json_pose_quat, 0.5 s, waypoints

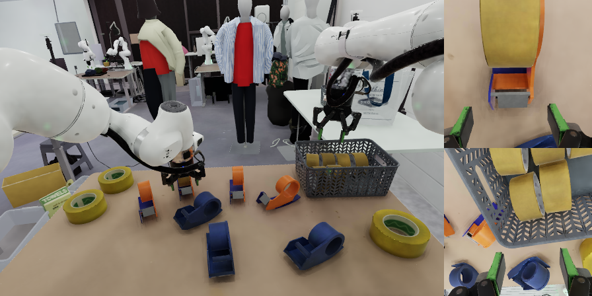R 647 -376 209, -17 16 -97, -23 -97 -12, 59. L 620 125 64, 30 9 -95, 28 -96 0, 76. Camera -93 -56 569, 89 5 -45, 2 -100 -7
{"right": {"position": [0.647, -0.376, 0.209], "rotation": [0.070, -0.987, 0.109, 0.092], "gripper": 0.059}, "left": {"position": [0.620, 0.125, 0.064], "rotation": [0.022, -0.978, -0.138, -0.157], "gripper": 0.076}}

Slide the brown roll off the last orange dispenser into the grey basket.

{"right": {"position": [0.607, -0.286, 0.242], "rotation": [0.225, -0.893, 0.312, 0.233], "gripper": 0.069}, "left": {"position": [0.631, 0.126, 0.033], "rotation": [0.021, -0.978, -0.134, -0.157], "gripper": 0.036}}
